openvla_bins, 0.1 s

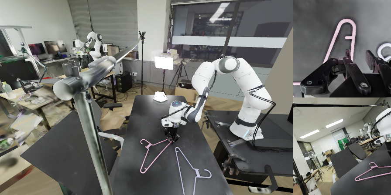R 193 350 969, -4 90 44, 73 33 -60, 35. Camera 817, 0 -87 -48

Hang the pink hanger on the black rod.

128 128 128 128 127 128 102
